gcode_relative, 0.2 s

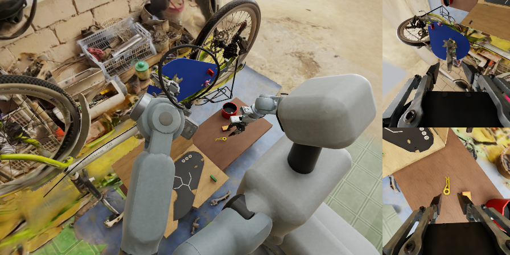R 401 -248 213, 32 38 -87, 86 -51 10, 40. L 418 137 846, 63 -49 -60, 1 78 -62, 54. Camera -18 423 1436, 41 -36 -84, -67 -74 0

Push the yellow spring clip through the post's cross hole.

T1 G91 G1 X0.5 Y0.1 Z-6.4 A0.8 B1.4 C0.1 S40.0
T2 G91 G1 X0.0 Y0.0 Z0.0 A0.0 B0.0 C0.0 S54.6
